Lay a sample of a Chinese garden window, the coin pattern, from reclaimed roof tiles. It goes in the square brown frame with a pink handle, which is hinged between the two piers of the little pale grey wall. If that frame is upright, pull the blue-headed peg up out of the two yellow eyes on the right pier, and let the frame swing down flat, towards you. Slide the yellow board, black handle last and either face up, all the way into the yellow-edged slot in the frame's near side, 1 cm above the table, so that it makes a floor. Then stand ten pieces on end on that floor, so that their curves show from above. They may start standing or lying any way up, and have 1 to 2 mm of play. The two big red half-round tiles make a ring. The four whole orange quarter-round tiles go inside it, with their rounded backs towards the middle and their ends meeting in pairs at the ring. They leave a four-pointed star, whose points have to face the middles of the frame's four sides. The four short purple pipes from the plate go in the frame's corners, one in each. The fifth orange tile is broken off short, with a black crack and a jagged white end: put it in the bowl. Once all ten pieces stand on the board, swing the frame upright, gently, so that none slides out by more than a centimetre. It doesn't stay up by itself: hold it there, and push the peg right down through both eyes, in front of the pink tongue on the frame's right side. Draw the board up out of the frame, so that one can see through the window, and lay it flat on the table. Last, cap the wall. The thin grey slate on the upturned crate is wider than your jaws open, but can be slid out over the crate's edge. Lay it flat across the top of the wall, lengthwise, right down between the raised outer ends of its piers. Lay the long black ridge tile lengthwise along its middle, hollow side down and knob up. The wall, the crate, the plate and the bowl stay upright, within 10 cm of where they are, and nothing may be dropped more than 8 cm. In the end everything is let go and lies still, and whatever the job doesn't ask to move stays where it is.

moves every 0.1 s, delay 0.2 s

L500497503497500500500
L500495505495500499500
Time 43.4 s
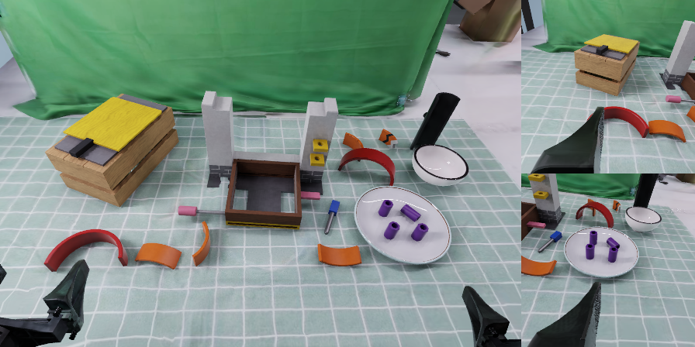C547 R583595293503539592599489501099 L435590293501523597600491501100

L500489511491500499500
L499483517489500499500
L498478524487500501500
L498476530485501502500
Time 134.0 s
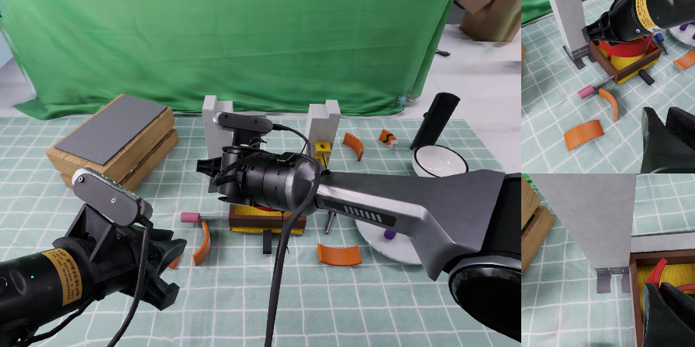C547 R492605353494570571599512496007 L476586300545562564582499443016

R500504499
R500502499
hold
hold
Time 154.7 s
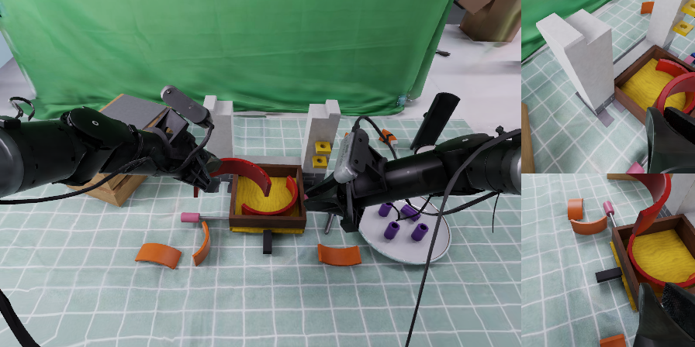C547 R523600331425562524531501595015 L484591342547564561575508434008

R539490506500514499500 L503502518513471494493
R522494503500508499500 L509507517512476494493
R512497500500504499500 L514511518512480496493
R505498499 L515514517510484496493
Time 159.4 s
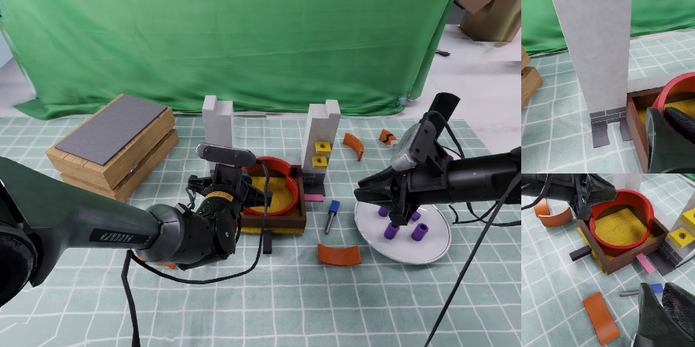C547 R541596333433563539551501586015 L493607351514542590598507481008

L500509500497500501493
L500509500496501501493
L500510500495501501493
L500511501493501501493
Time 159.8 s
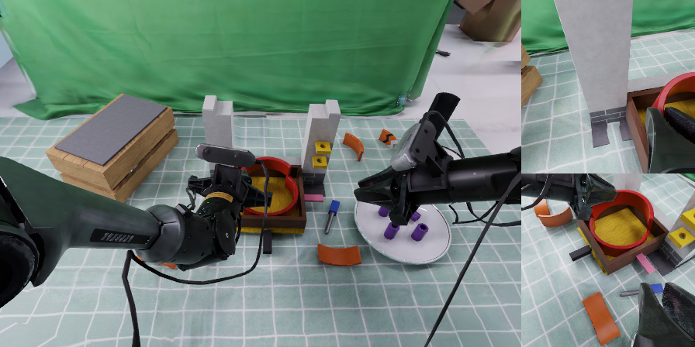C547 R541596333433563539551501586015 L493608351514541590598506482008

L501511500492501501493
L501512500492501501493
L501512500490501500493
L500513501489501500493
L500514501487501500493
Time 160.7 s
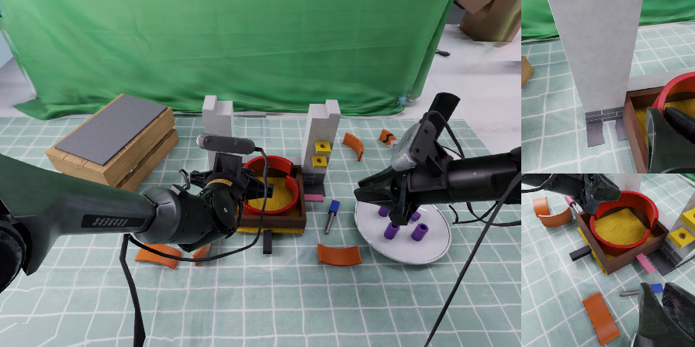C547 R541596333433563539551501586015 L494608353516551585598501481008

L499513497495501501493
L499513497495501501493
L499514497495501501493
L499513497495501501493
L499511497496501501493
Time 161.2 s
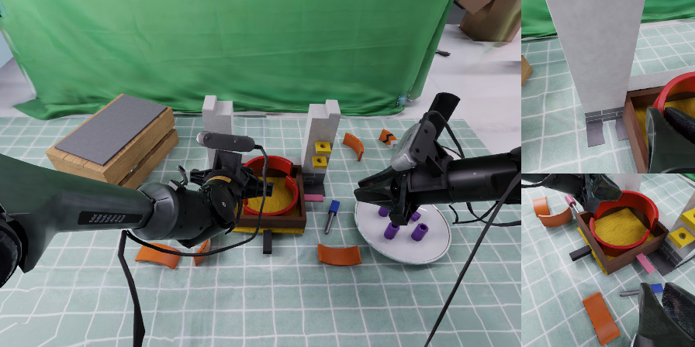C547 R541596333433563539551501586015 L494608353516552584598500481008

L499511497496501501493
L499511497496500501493
L499511497497500502493
L499511497497501502493
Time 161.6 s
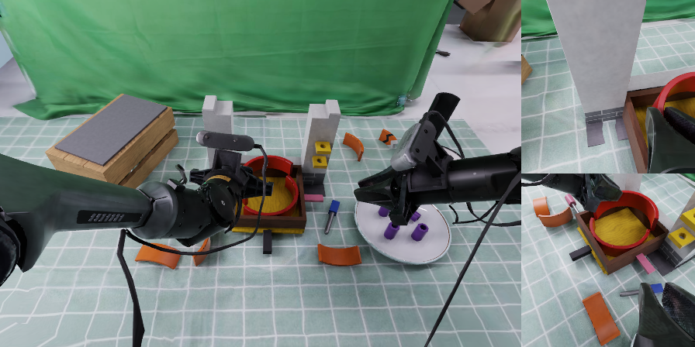C547 R541596333433563539551501586015 L494608353517553583598500481008

L499511497497501502493
L499511497497501501493
L500503498502500502493
L501494499507499502493
L501493497509498503493
L500491497511497504493
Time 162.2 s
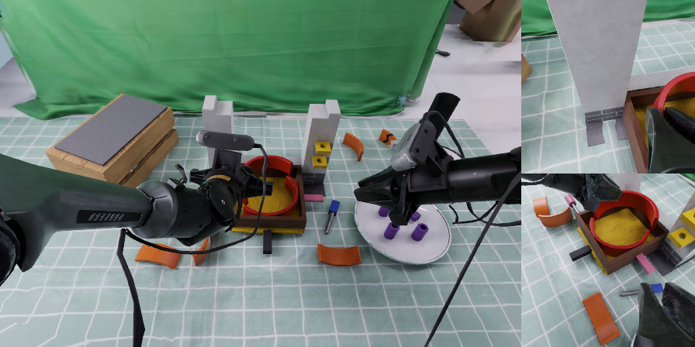C547 R541596333433563539551501586015 L494608353517553583598500481008

L500490498510496503493
L499489500510496503493
L499491502507495501493
L498492503506495500493
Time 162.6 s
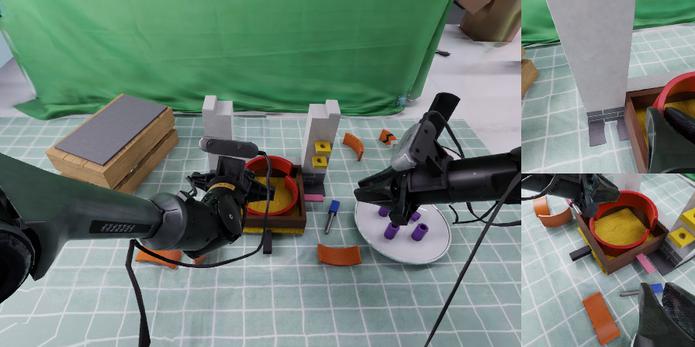C547 R541596333433563539551501586015 L494608352513548587598504483008

L498493503505496499493
L498494504504497499493
L499494504504498499493
L499494504504498499493
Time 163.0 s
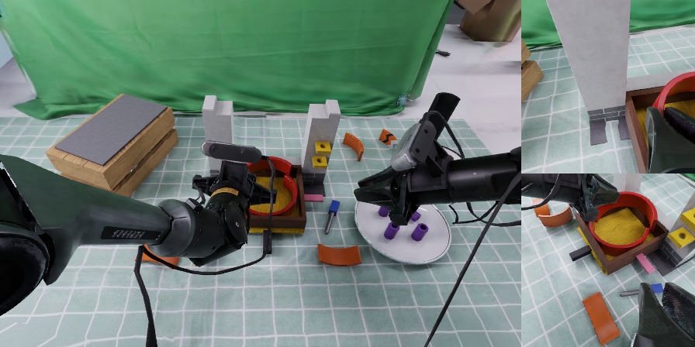C547 R541596333433563539551501586015 L494608352510545589599507486008

L499494504504498499493
L499494504503498499493
L498493504503498499493
L498494504503498499493
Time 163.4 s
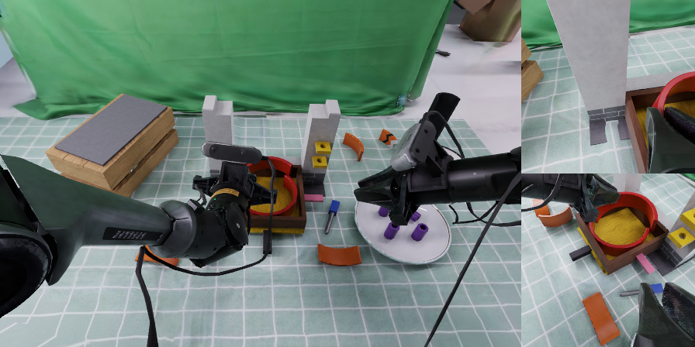C547 R541596333433563539551501586015 L494608352509545589599507486008

L499493504503498499493
L499494504503498499493
L499494503503499499493
L499495502
L499495501
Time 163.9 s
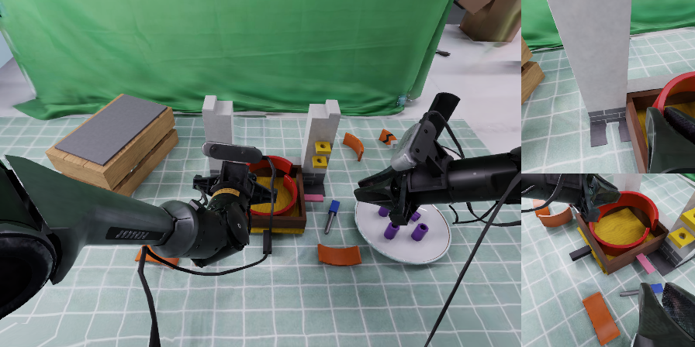C547 R541596333433563539551501586015 L494608352509544589599507487008

L500495501
L500496500
L501496500
L501496500
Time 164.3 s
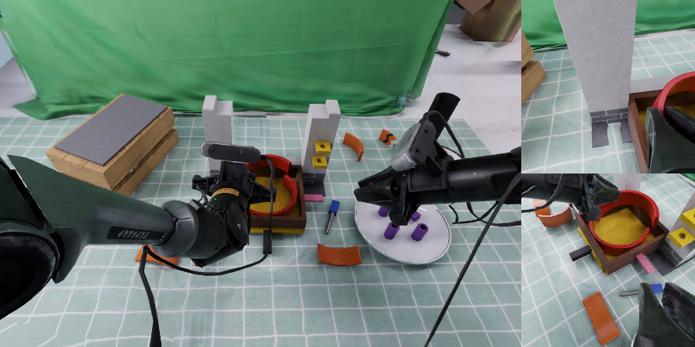C547 R541596333433563539551501586015 L494608353508543590599507488008

L501497500
L501497500
L501497500
L501498500
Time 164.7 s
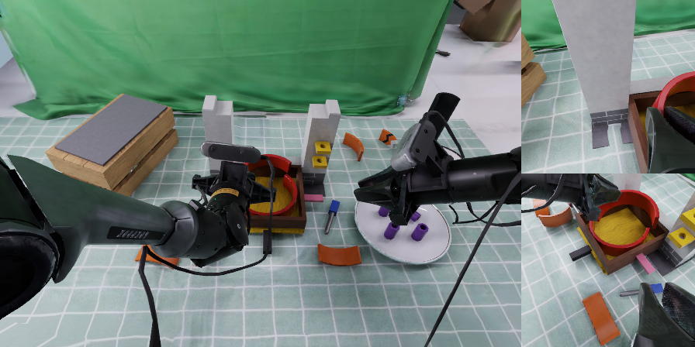C547 R541596333433563539551501586015 L494608353508543590599507488008

L501498500
L500498500
hold
hold
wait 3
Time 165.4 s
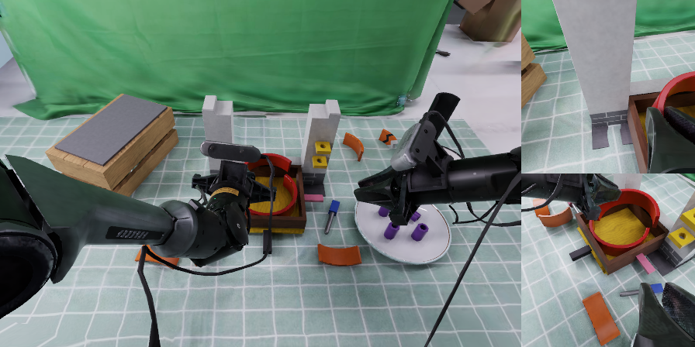C547 R541596333433563539551501586015 L494608353508543590599507488008

L499501498499497500493
L497502497499494500493
L496502497499494501493
L498502496500495501493
L499503496500497501493
L499503496
L499505497
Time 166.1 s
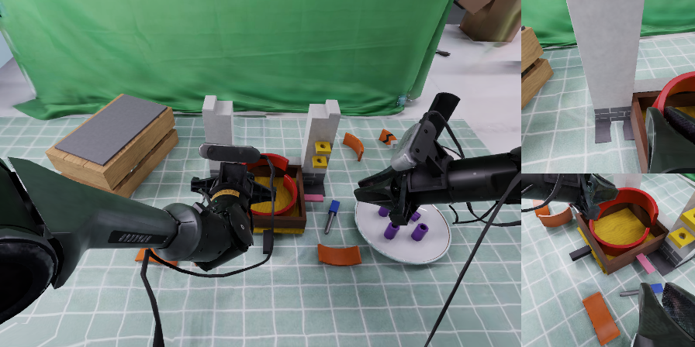C547 R541596333433563539551501586015 L493607352504542590600506493008

L499505498
L499506498
L499506498
L499506498
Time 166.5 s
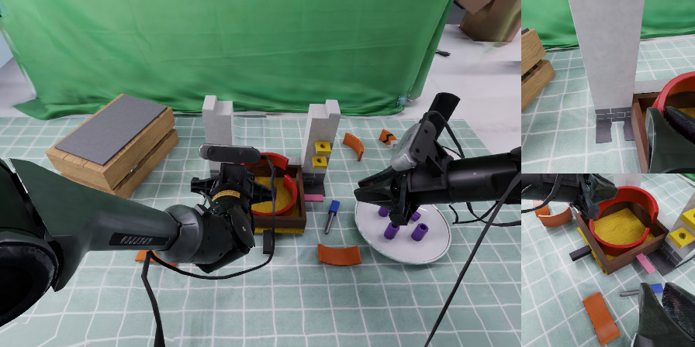C547 R541596333433563539551501586015 L493607352503542591600506494008

L499505498
L499505498
L499504499
L499503500
L499502500
hold
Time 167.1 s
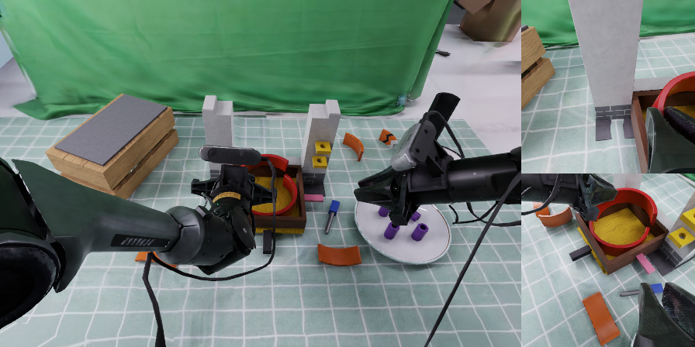C547 R541596333433563539551501586015 L493607351503542591600506494008

hold
L500502500
L500502500
L500503500
L500502500
L500502500499500500493
hold
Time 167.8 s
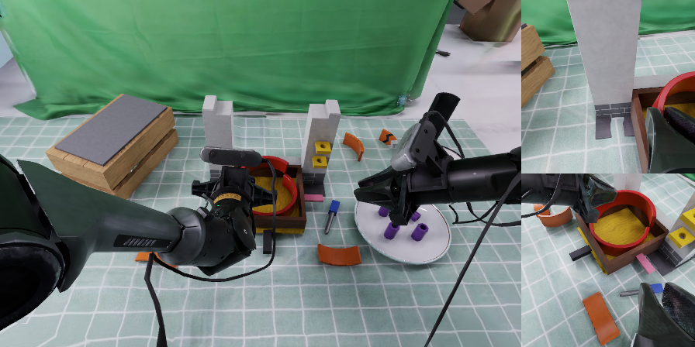C547 R541596333433563539551501586015 L493608351502543590600507494008

hold
L500502499
L501502498
L501502497
L500502497
L500502496
L500503495
L500503494
L499503495
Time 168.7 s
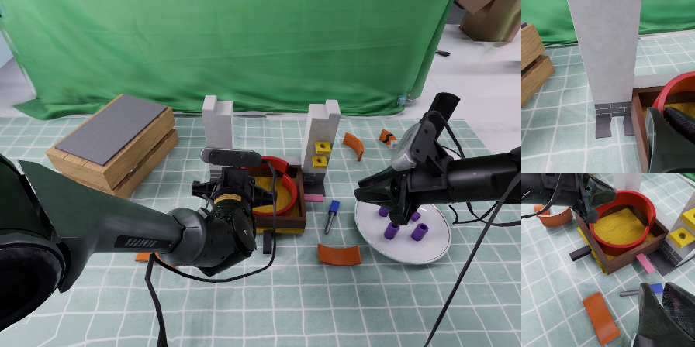C547 R541596333433563539551501586015 L493609351502543590600507494008

L499501497
hold
hold
L500501500498500499493
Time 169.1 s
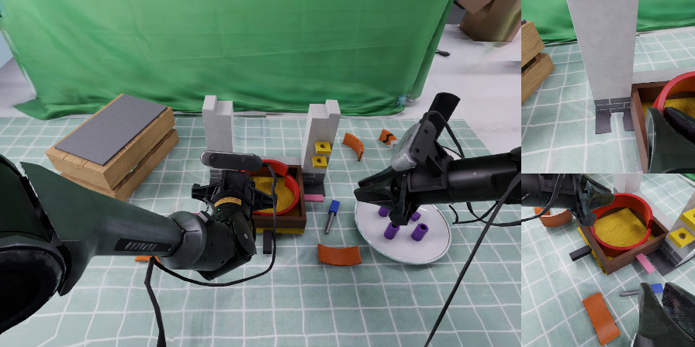C547 R541596333433563539551501586015 L493609350502543590599508494008

L500502501495500499493
L500503502493501498493
L501505502492501498493
L501505502491501498493
L502505503491501498493
L502505503491502498493
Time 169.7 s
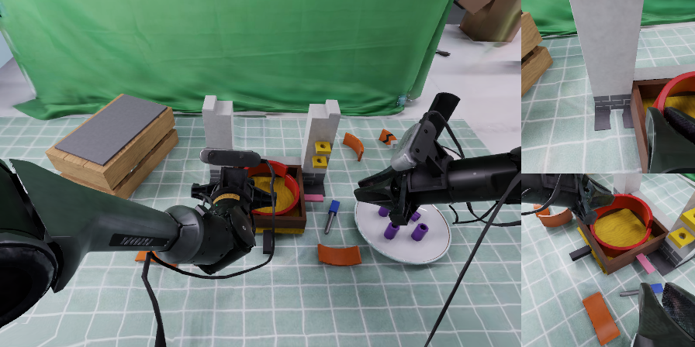C547 R541596333433563539551501586015 L493610350503548588600505494008

L502504503492502498493
L502501503494502499493
L502499502497501499493
L502497502
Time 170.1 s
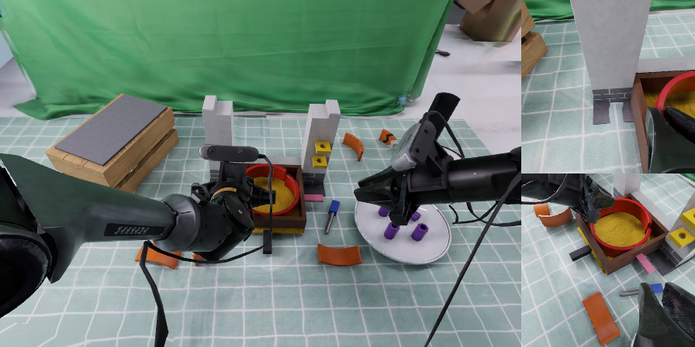C547 R541596333433563539551501586015 L493612350503555583600503494008

L502497502
L502497502
L502497502
L502496502
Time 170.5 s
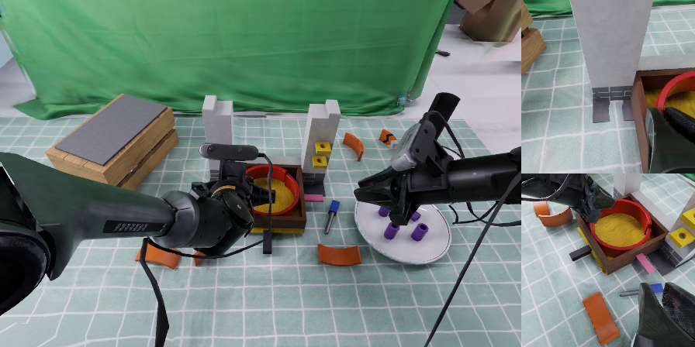C547 R541596333433563539551501586015 L493613350504558582600503494008

L502496501
L502496501
L501497501
L502497501
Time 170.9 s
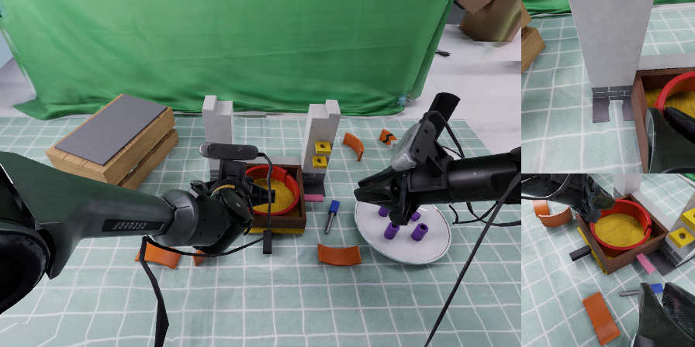C547 R541596333433563539551501586015 L493613350504558581600503493008

L502497501
L501498501
hold
hold
hold
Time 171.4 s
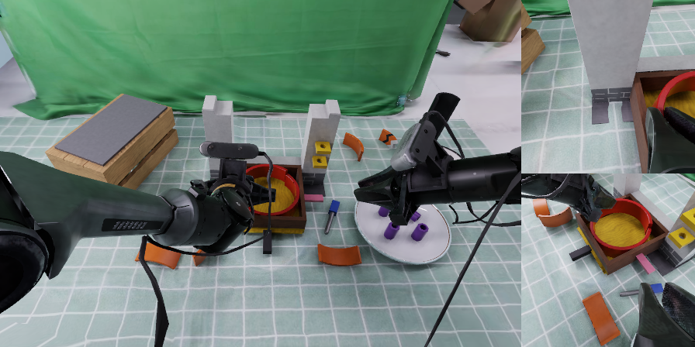C547 R541596333433563539551501586015 L493612351504558581600502493008

L500500501
L500499502
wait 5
L501501500500500500514
L501501500500500500509
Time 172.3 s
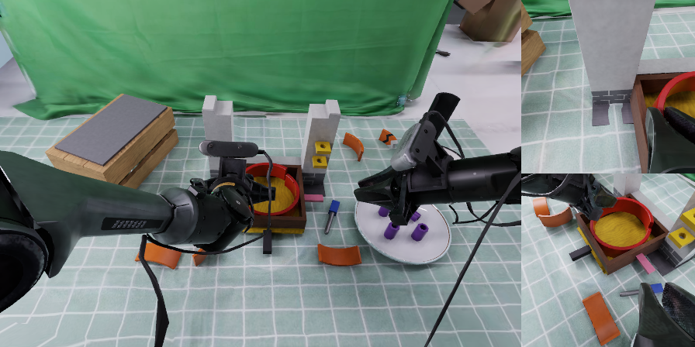C547 R541596333433563539551501586015 L493612351504558582600502494008

L500501500500500500505
hold
L500502499
L500502499
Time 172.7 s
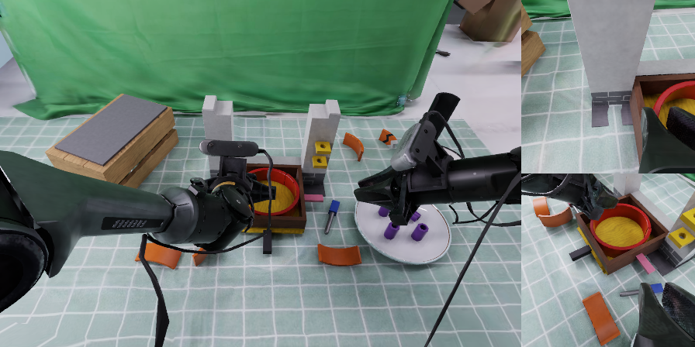C547 R541596333433563539551501586015 L493612351504557582600502494017

L499492493
L498482486
L493466483503500497512
L489455482505500495512
L480445482509500492527
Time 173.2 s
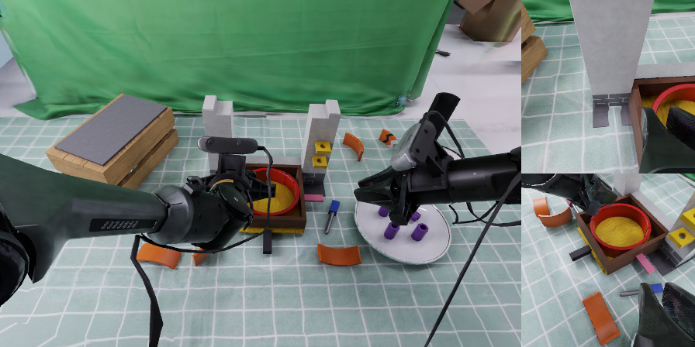C547 R541596333433563539551501586015 L493609351505557582600502493017

L473440480512500490522
L461451471512501490532
L453464464512501491522
L449489457508503494528
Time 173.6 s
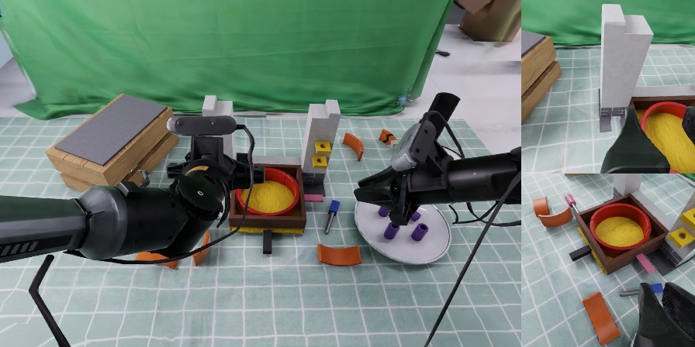C547 R541596333433563539551501586015 L487589343511547588599493491053

L451508452505504497518
L458530453499505501521
L466546455494505503514
L474558461488505506507
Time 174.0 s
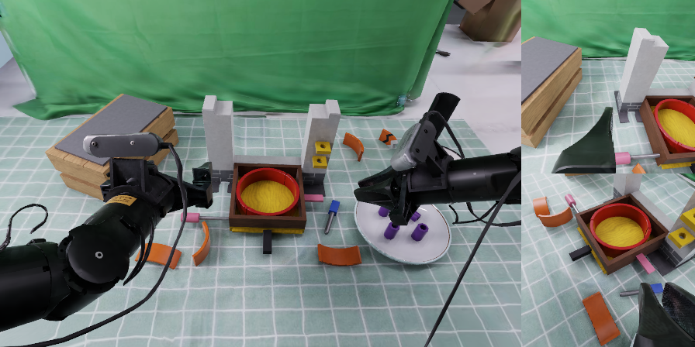C547 R541596333433563539551501586015 L472583331516537591599488488085

L479566464484504508500
L483563469483503509500
L484560472483503510500
L487547478486502508500
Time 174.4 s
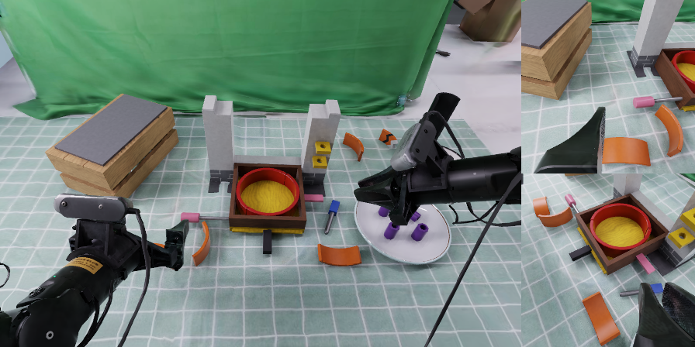C547 R541596333433563539551501586015 L461602316518549585598494483097

L489536482488501506500
L493521488493500504500
L495512493496499502500
L496507495497499501500
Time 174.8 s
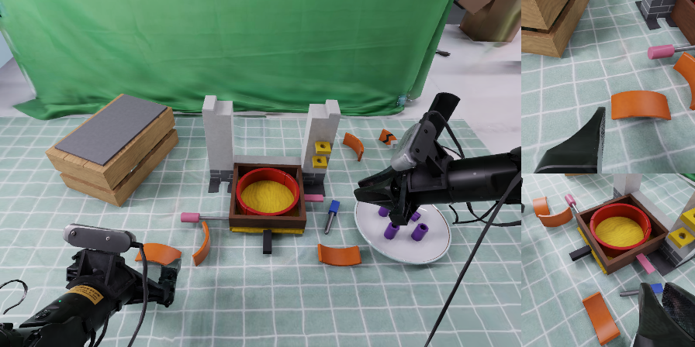C547 R541596333433563539551501586015 L458616309515562577598499481097

L497506497
L497506497
L497505497
L497505497
L498503498
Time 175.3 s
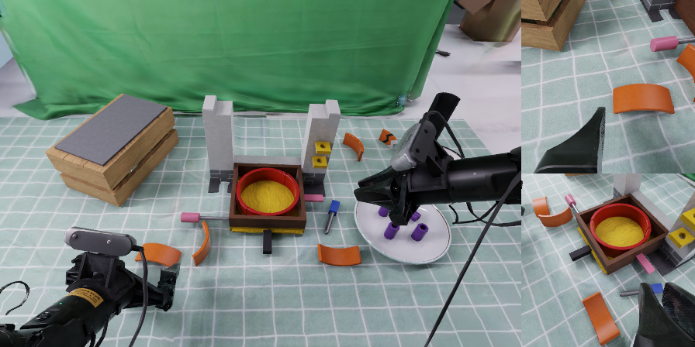C547 R541596333433563539551501586015 L457617308515564576598500481097

L499502498
hold
hold
hold
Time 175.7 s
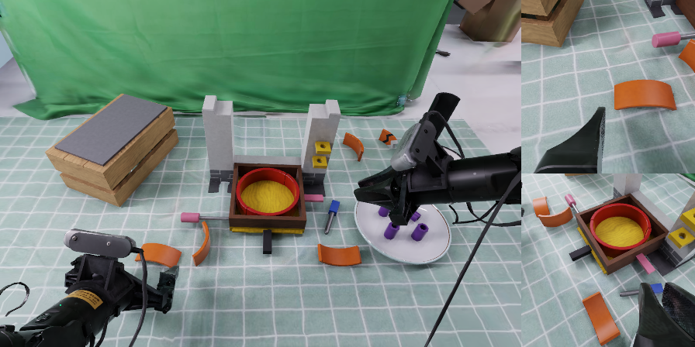C547 R541596333433563539551501586015 L457618308514564575598500481097

hold
hold
L501504504
L503508508498501500500
L504510513
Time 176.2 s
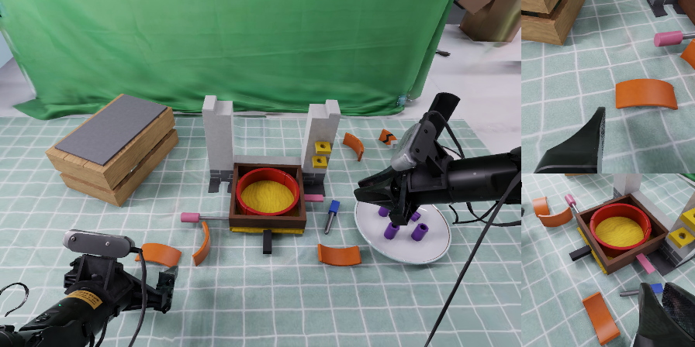C547 R541596333433563539551501586015 L457618308514565575598500482097

L505508517500502498500
L505503515502502498500
L506500516503501498500
L506500516504500498500
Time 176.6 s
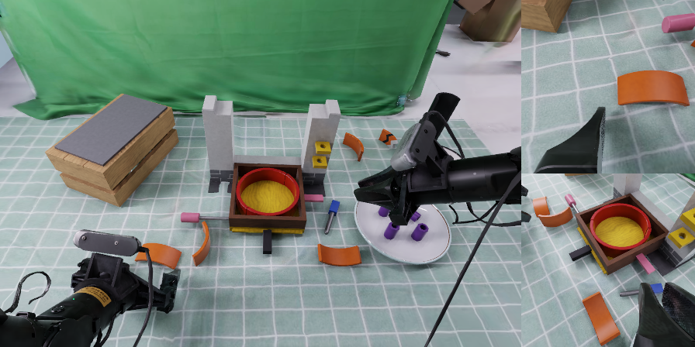C547 R541596333433563539551501586015 L457623309514569571598500481097

L505500516504500498500
L504500514504500498500
L505500513504501498500
L504499512504501498500
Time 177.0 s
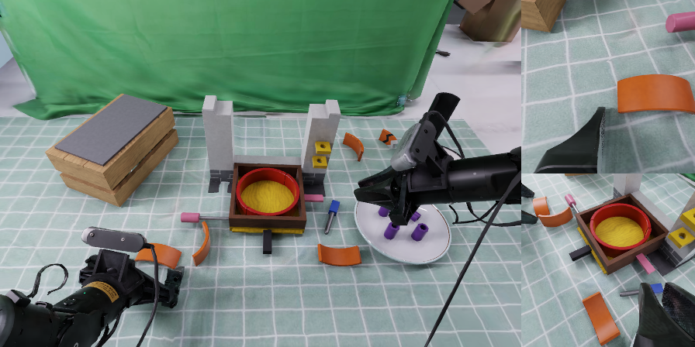C547 R541596333433563539551501586015 L457626312514569571598499481097

L504501509
L503504506
L503503504
L502503502
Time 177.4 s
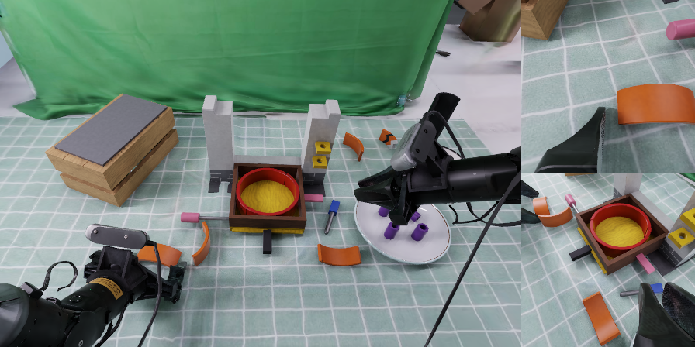C547 R541596333433563539551501586015 L458626314515567573598499480097

L501503500
L501503500
L501503500498499499460
L501503500498500499460
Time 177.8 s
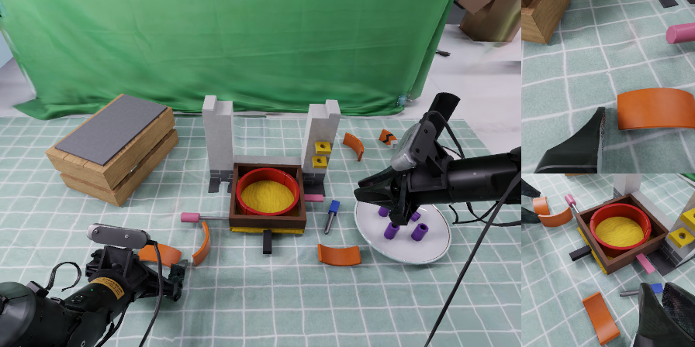C547 R541596333433563539551501586015 L458626315516565574598499480097

L502503499498500500460
L502503498498500500460
L501503498498500500460
L501503498499500500460
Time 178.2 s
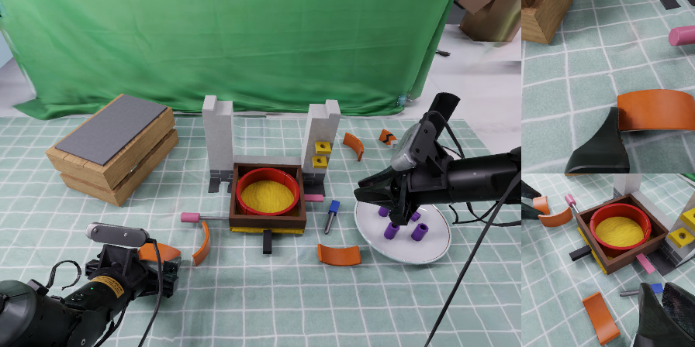C547 R541596333433563539551501586015 L458626316515565574598498481075

L501502499
L501502498
L500503498
L501503498
L500503498
L500503498
L500503498
L500503498
L500494499
L500486500500500500490
L503473501501499497490
L505461504504497493490
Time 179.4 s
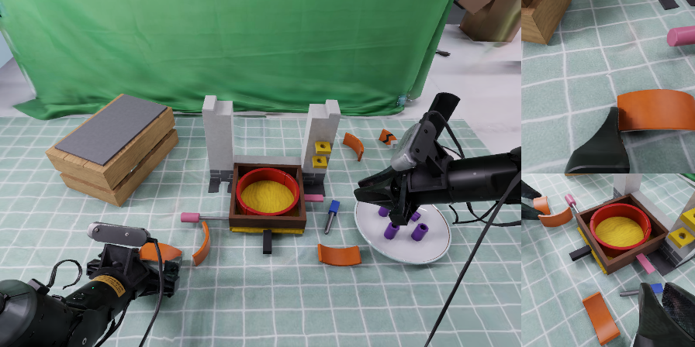C547 R541596333433563539551501586015 L458626316516565574598498481075

L511453510507493485490
L515450512508490478490
L520448511506488471490
L523446509504486465490
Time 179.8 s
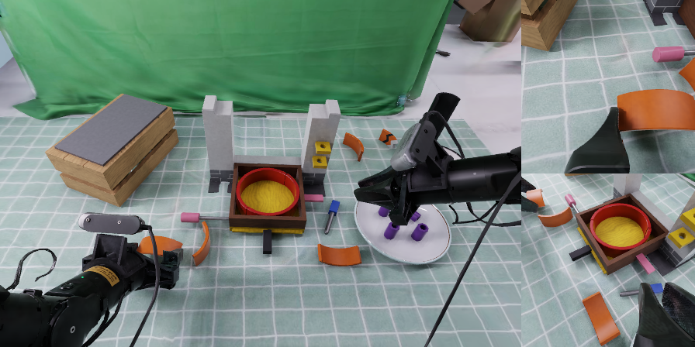C547 R541596333433563539551501586015 L461617315519565574598488485075

L527452507498485462490
L530459505494485461490
L533467503488485461490
L534472501485485462490
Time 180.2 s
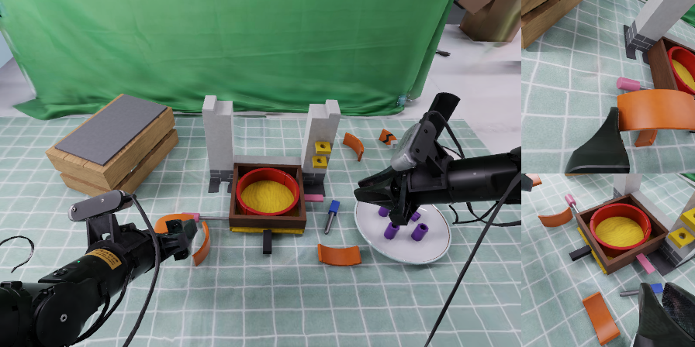C547 R541596333433563539551501586015 L469604317530557577589454500075

L537477499482485463490
L538481497480486464490
L540485495477486466490
L541488494475486468490
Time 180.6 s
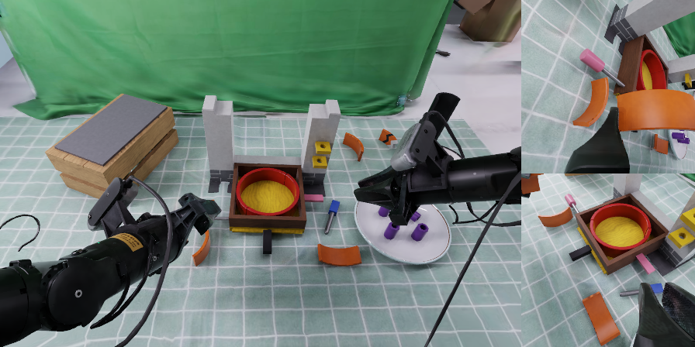C547 R541596333433563539551501586015 L481598317540558571561425526075

L543490491474487470490
L543491489472486471490
L544494486470486473490
L545496484469486474490
